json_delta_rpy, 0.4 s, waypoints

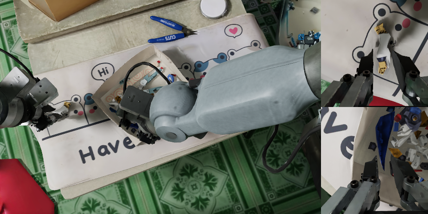R 381 40 23, 16 25 -95, 93 -35 6, 18. L 411 251 22, 24 -24 -94, -71 -71 0, 24. Camera 131 -9 980, 30 1 -95, 2 -100 0

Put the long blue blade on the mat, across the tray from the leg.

{"right": {"position": {"x": -0.8, "y": -1.0, "z": -1.0}, "rotation": {"roll": 0.0, "pitch": 0.0, "yaw": -0.3}, "grip": 0.16}, "left": {"position": {"x": -0.4, "y": 0.8, "z": 0.1}, "rotation": {"roll": 0.1, "pitch": 0.0, "yaw": 0.0}}}
